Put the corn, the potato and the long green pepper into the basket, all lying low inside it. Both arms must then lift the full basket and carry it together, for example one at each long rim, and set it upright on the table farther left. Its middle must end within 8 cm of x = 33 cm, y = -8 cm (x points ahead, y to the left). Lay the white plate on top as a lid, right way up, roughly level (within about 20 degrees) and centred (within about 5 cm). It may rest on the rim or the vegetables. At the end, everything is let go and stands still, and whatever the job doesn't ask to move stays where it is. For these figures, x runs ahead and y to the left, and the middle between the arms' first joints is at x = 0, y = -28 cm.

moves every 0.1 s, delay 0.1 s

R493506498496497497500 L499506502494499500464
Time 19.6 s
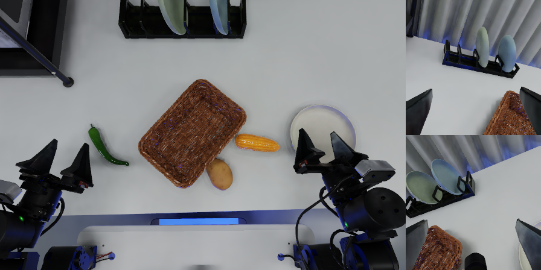C577 R563631284481527594589545505089 L435629277525519595591462484090

R486511495492495494500 L498512503488497501464
R482516493488493491500 L496517505483495501478
R482519493486493490500 L494520506480494501500
R480521492485493489500 L494522506479494501500
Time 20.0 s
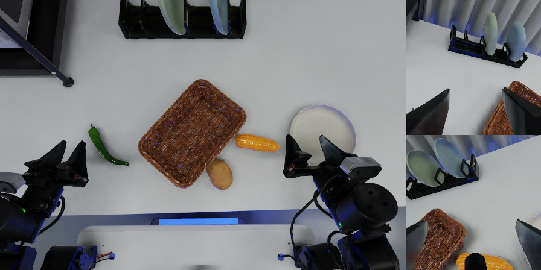C577 R556635282475539589591540508089 L435633278522534592592461493054

R480521491486492488500 L494522505479494502500
R481520491486492488500 L494522505479494502500
R481520492486492488500 L494521504479494502500
R480520492486492488500 L495521504479494501500
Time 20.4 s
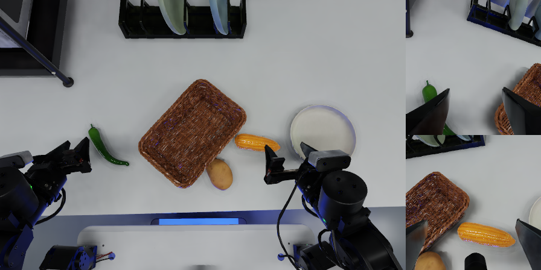C577 R547643278472558576595529513089 L433641280515558580592463510054

R481520491486492489500 L495521504479494501500
R481519491486493489500 L495521504478494501500
R481519492486493489500 L494520504478494502500
R480519492486493489500 L494520503479494502500
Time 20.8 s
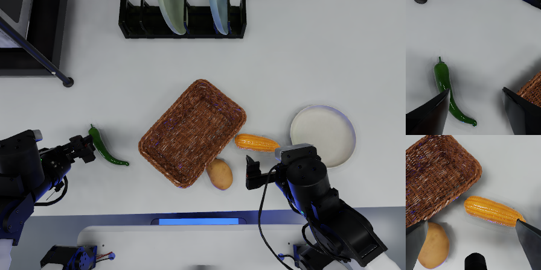C577 R538651274473575560596518521089 L432649282509578562591469526054

R481519491486492489500 L494521503479494502500
R481518491486492489500 L495521503479495502500
R481519491486492489500 L494520503479494502500
R480519491485492489500 L494520502478494502500
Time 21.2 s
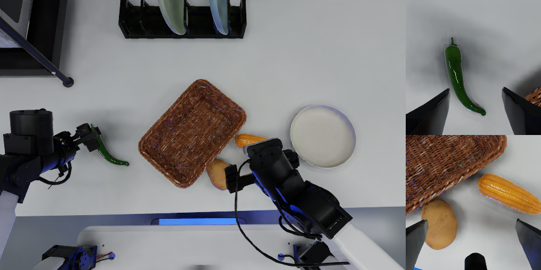C577 R530658271478588542595509530089 L430657284505592539590479539054

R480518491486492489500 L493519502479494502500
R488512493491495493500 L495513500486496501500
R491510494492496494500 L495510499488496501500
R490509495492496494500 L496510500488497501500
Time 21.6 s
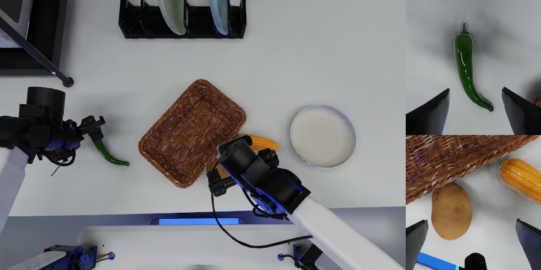C577 R523664268485595526592504538089 L429663285502598518588490547054

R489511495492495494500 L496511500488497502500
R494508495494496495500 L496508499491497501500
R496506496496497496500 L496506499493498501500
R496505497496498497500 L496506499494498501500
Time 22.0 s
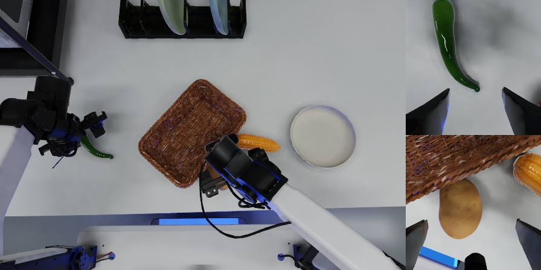C577 R519667266490598517591502542089 L428666286501600506586496550054

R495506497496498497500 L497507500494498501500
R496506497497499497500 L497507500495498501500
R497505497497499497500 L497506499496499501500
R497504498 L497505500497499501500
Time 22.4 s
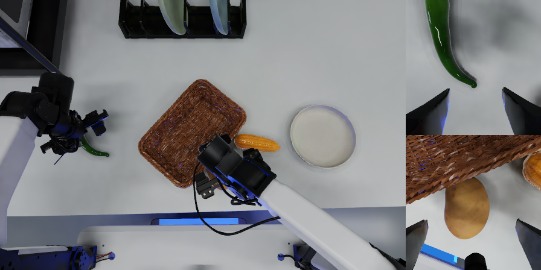C577 R517668265492599514589501545089 L428668287501600501586498552054

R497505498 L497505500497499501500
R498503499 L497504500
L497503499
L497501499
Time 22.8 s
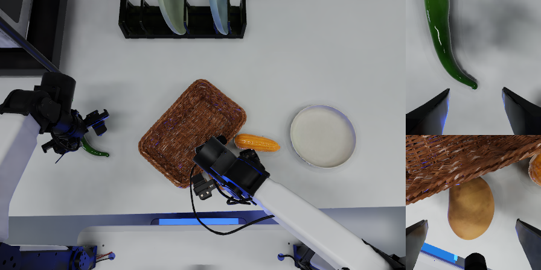C577 R516669265493599512589501546089 L428669287501600499585499552054

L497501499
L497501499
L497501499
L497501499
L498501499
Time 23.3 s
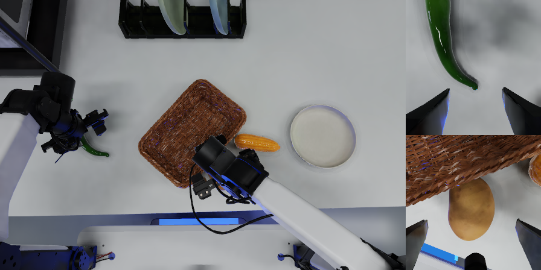C577 R516670265493599512589501545089 L427669287501600499585500552054

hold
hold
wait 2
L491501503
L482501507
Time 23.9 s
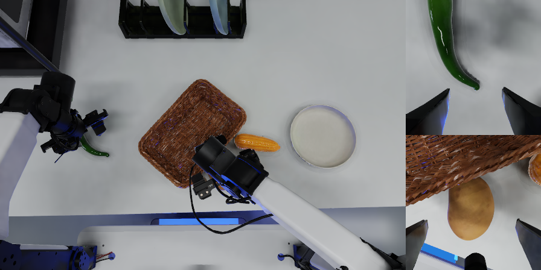C577 R516670265494599512589500545089 L427670287500600498585501553054

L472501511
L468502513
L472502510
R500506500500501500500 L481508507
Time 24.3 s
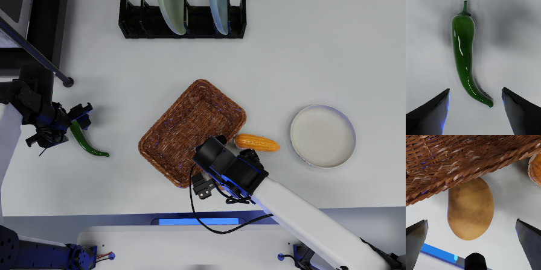C577 R516670265494599512589500545089 L416670291500600498584501554054

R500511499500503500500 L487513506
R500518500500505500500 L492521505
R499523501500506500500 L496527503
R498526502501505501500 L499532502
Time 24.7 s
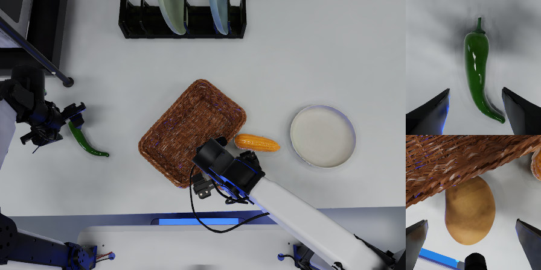C577 R516674265495599512591500541089 L411676293500600498584501554054

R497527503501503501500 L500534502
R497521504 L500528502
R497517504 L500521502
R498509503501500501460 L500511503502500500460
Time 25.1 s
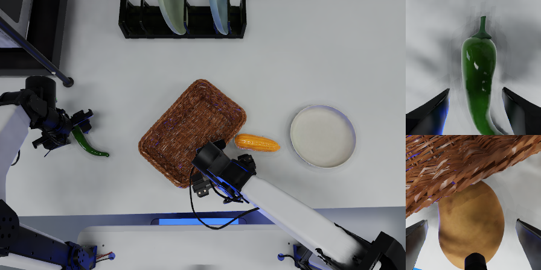C577 R516683265495599512593500538089 L411687292501600497585501553054

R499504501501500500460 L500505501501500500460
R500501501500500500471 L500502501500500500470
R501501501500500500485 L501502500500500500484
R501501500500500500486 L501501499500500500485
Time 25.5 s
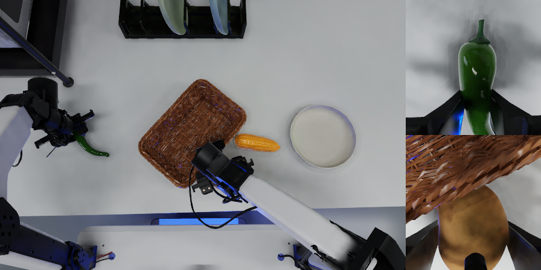C577 R515685266495599512593500538061 L411688293500600498585501553025

R500501500500500500486 L501501500500500500485
R500501500500500500486 L501502500500500500486
R504490495 L501490499
R507479489 L500478500
R508464488 L501463500
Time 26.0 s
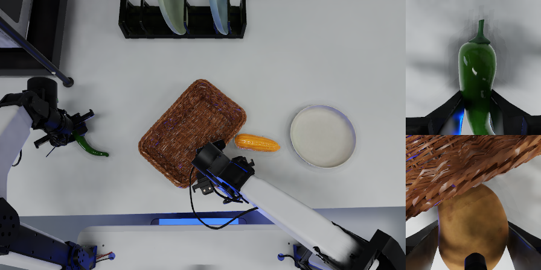C577 R516683265495599512593500538061 L411687293500600498585501553025

R506456489 L501455499
R504459494 L501461496
R504467496 L501469495
R503483497 L501484496
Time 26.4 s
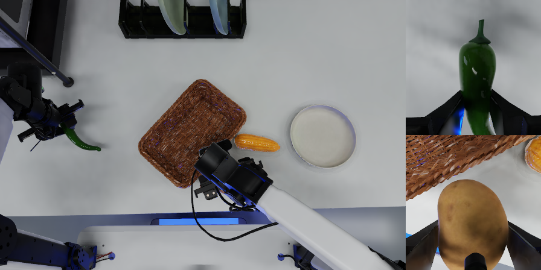C577 R517668262494599513593501538061 L410671294500600500585500553025

R503494497 L501494497
R501499498
hold
hold
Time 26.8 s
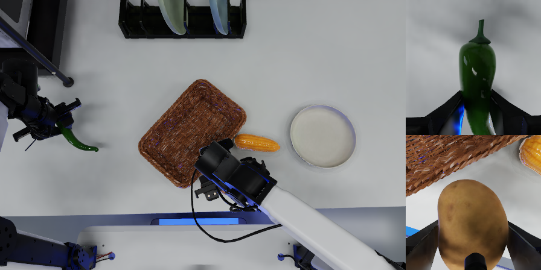C577 R518665262495599512593500537061 L410668293500600498584501554025

R499499508501498500490
R498499517501496500490
R496500528500493500490
R494500535500491501490
R493500537500490501490
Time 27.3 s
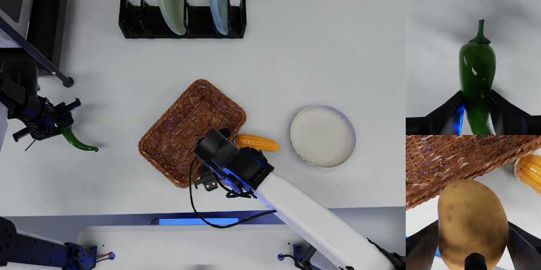C577 R517665269495599513591499541061 L410668293500600498584501554025

R494500526500492501490
R494500525499492501490
R494500530499491501490
R494501536499490501490
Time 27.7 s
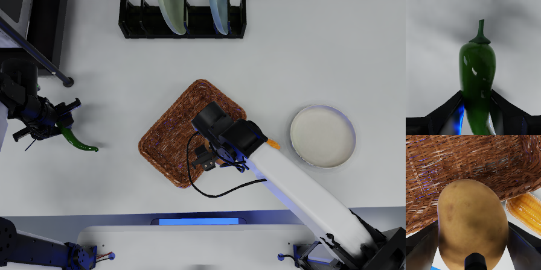C577 R514664281493599512587500549061 L410668293500600498584501554025

R496501525499492500490
R495502524499491500490
R494501529499490500490
R493502536499490501490
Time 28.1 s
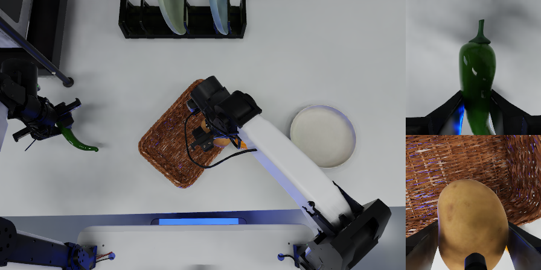C577 R512664293493599512582499557061 L410668293500600498584501554025

R496502523498492501490
R496506515498493501490
R496508514498494501490
R495516513499495501490
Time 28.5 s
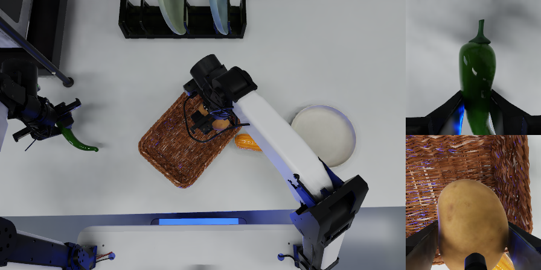C577 R511665303492599511577499563061 L410668293500600498584501554025

R498522509499497501490
R497525505
R497527502
R497524501
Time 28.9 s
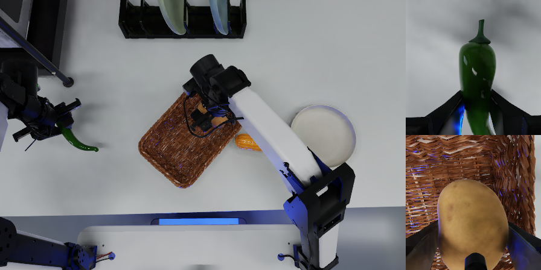C577 R511673306492599510576499565061 L410668293500600498584501554025

R497520502
R497514502
R498510501
R498506500499498501514
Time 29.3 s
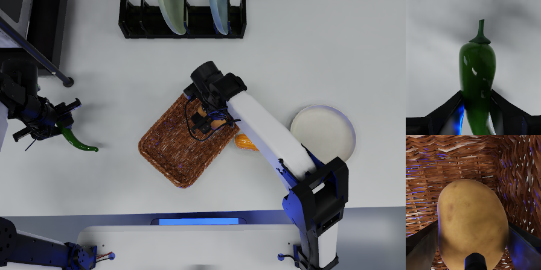C577 R510679307492599511576499565061 L410668293500600498584501554025

R498504499499498501514
R498503499499499501510
R498503499
R498503499
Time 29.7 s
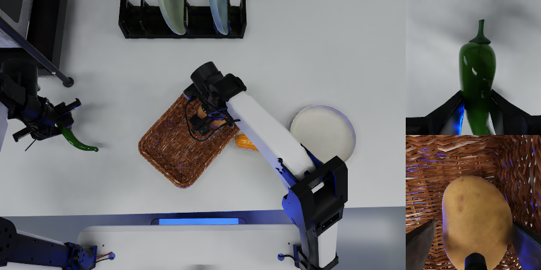C577 R510680307492599510575499566073 L410668293500600498584501554025

R498503499
R498503499
R498493499
R498483499
R499472499
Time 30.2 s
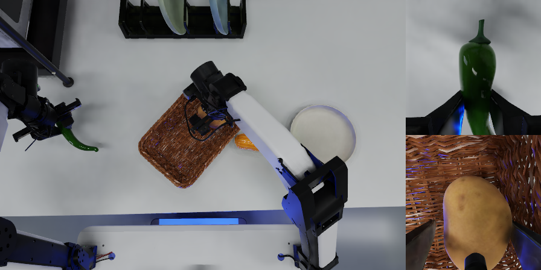C577 R510678307491599510575500566073 L410668293500600498584501554025

R500467498
R501479497
R502493496
R501500497
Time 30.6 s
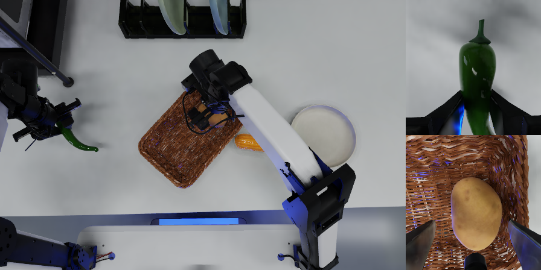C577 R510669307491599511575500566073 L410668293500600498584501554025

hold
hold
hold
R507500495499495500500 L509500501500504500490
R514501491498490498500 L518500501500508500490
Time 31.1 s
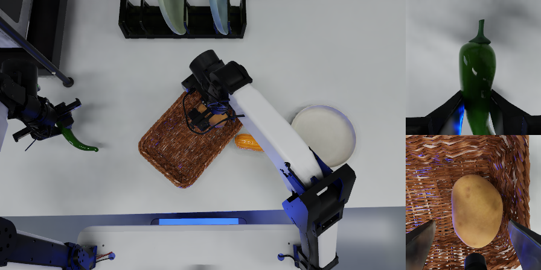C577 R510669306491599509574500567073 L411668293500600498585501553025

R522501487498484497500 L529501502500514500490
R527500485499480497500 L534501502500516500490
R529500484499478497500 L536501502500518500490
R528499484499477497500 L536501502500518500490
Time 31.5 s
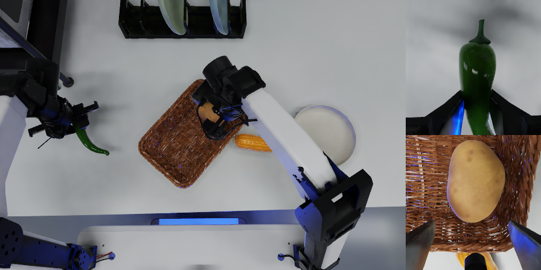C577 R519670301494600505560500580073 L422669294500600498592501538025

R528500483498477497500 L536500503500518500490
R529501483498476497500 L536500504500518500490
R530501483498477496500 L537500504501518500490
R530500483499477496500 L537500503500518500490
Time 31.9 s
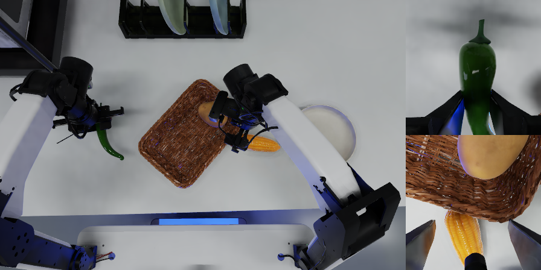C577 R530670295497600500535501593073 L436669295500600498599500516025

R519499489499484497500 L524499503500512500490
R514499492500489499500 L522500503500512500490
R513500491499492499500 L526500503500513500490
R512499493500495499500 L535500503501517500490
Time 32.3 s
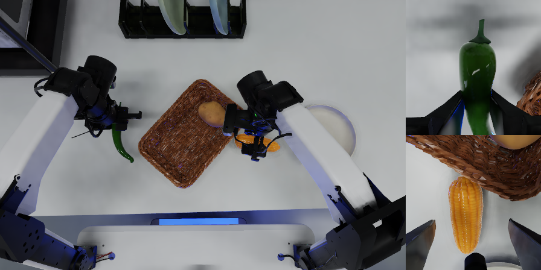C577 R538670291500600499517501598073 L446669295500600498600500499025

R508499495 L537500503501518500490
R504499497 L537500503500518500490
R502499499 L537501503500519501490
L528501502500515501490
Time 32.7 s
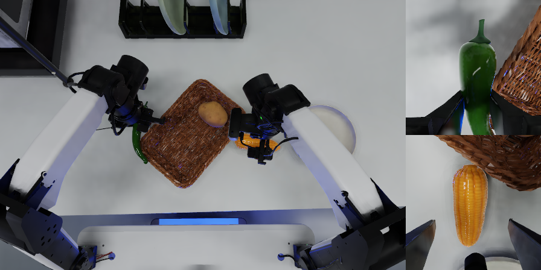C577 R540670290500600499514501599073 L461669297500600498597500477025

L529501502500515501490
L532500503500516500490
L529501502500515500490
L529501501500515500490
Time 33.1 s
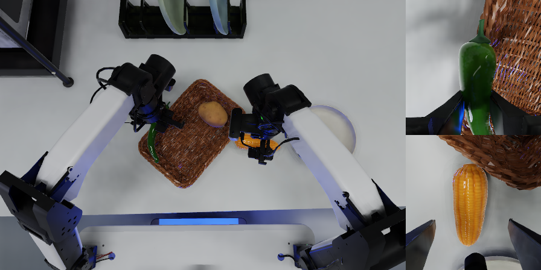C577 R540670290500600499514501599073 L473669298499600499591500458025

L533502502500516501490
L530502502500515500490
L522508500499512500490
L515513501499509501490
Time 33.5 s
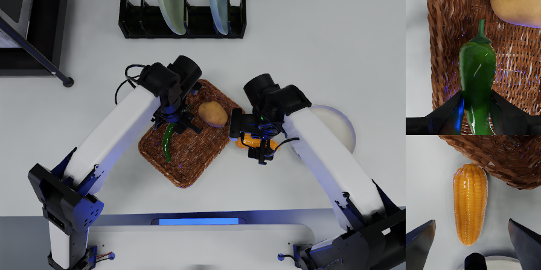C577 R540670290500600499514501599073 L484670298499600499582500443025

L510521501500506501490
L506527501501504500490
L504528502
L503525504
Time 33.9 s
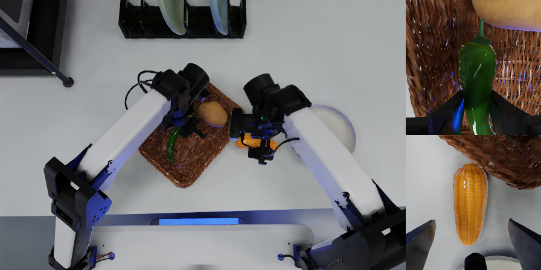C577 R540670290500600499514501599073 L487678297498600497578499438025

L503518504
L502514503
L501508502501500500515
L501505502500500500515
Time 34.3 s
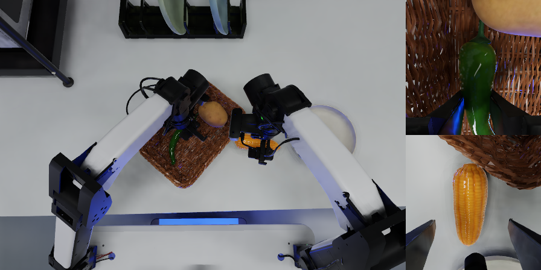C577 R540670290500600499514501599073 L487684298499600498578499438026

L501503502500500500510
L501503502
L501502502
L501502502
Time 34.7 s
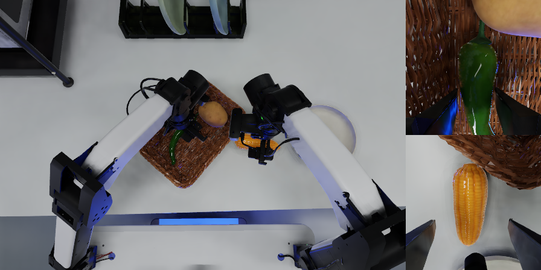C577 R540670290500600499514501599073 L487685298499600498578499438038

L501495502
L501489502
L500481501
L499478500
L499479500
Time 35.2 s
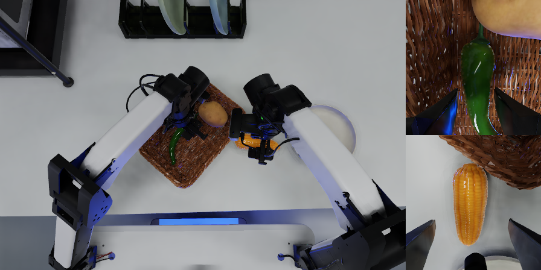C577 R540670290500600499514501599073 L487680298499600498578500438038

L500483500
L500487500
L500489500
L499492500
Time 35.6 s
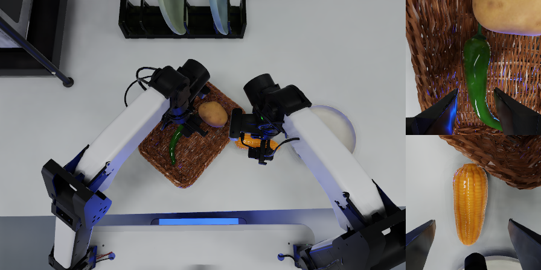C577 R540670290500600499514501599073 L487673299499600499578500438038

L500493500
L500494500
L500494501
L500495501
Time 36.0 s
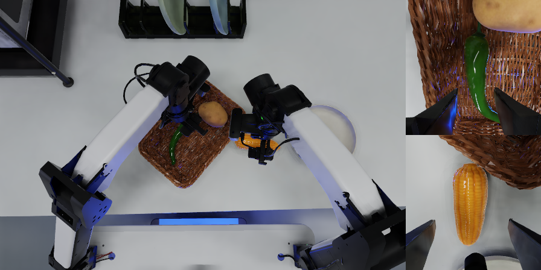C577 R540670290500600499514501599073 L487670299499600499578500438038

L500497500
hold
hold
L501502501
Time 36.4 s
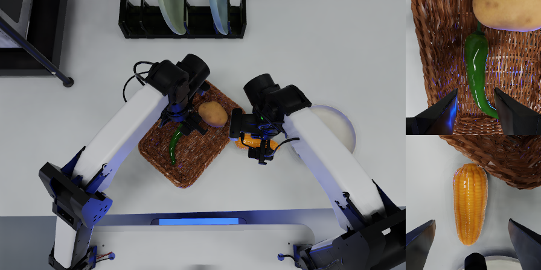C577 R540670290500600499514501599073 L487668298499600498578500438038

L501502501
L501501501
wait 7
R501510500
R501519499500501500500
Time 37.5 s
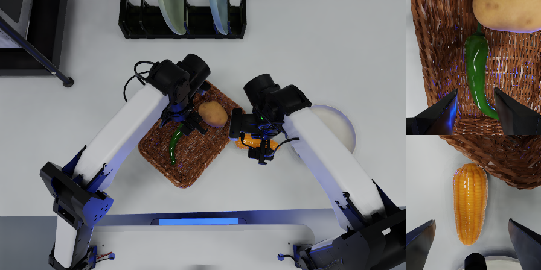C577 R541671289500600499514501599073 L487668299499600498578500438038

R501527500500502500500
R500531502501503501500
R500529503501503501500
R499524504
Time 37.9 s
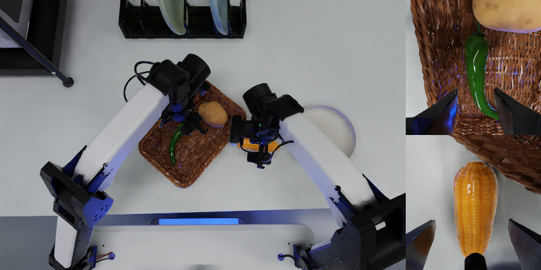C577 R542680288501600498515502599073 L487669299499600498578500437038

R498517503
R498513502
R498507502500501501460
R498503502500501501460
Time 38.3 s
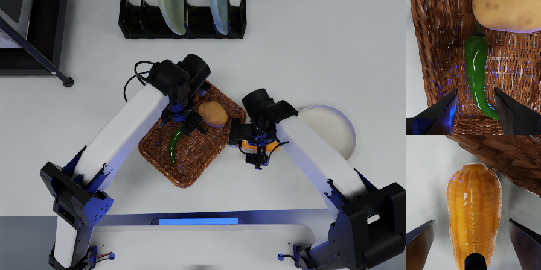C577 R542686288501600499516501599066 L487669299499600498578500437038

R499502501500501501469
R499501501500501500485
R498501501500501500485
R498501501500501500486
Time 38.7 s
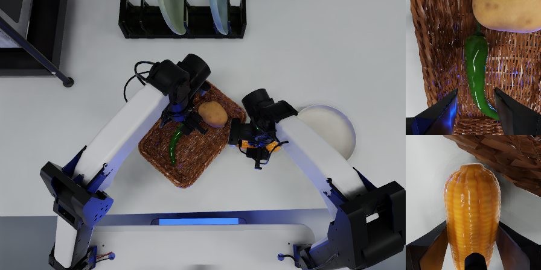C577 R542687289501600499516501599043 L487669299499600498578500437038

hold
R499488498
R499475494
R499462493
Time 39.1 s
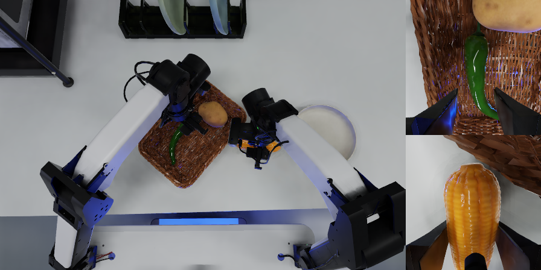C577 R542684288501600498517501598043 L487669299499600498578500437038

R500456494
R501462495
R501469496
R500483497
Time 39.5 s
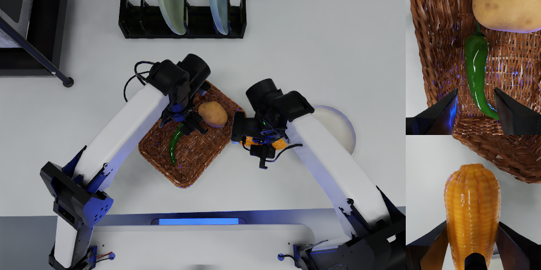C577 R541670287500600499517501598043 L487669299499600498578500437038

R500493498
R500498499
hold
hold
